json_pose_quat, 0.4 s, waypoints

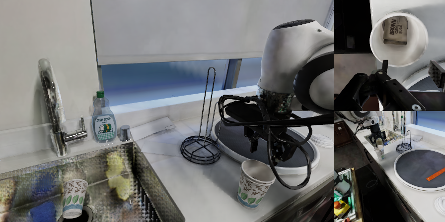R 422 131 152, 2 -16 -99, 100 8 1, 59. Camera 139 556 477, 83 -36 -42, -37 -93 5
{"arm": {"position": [0.422, 0.131, 0.152], "rotation": [0.062, 0.677, 0.732, -0.053], "gripper": 0.059}}

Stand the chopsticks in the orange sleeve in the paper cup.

{"arm": {"position": [0.493, -0.027, 0.169], "rotation": [0.054, 0.470, 0.880, 0.045], "gripper": 0.060}}
